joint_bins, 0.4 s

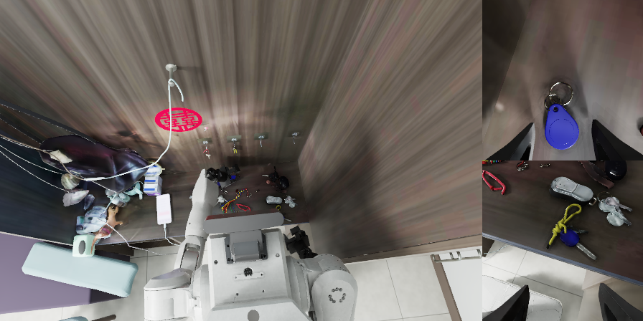R joints 57 0 -9 122 10 -14 25, 208 -232 100, 71 23 -66, 31 -95 0, 59. L joints 8 4 -15 -73 -45 17 63, 551 28 20, 18 -51 -84, -96 -28 -3, 49. Camera 35 7 1520, 38 -3 -93, -10 -99 -1

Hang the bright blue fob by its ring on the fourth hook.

128 128 128 128 128 128 128 169 130 130 123 133 134 128 122 137
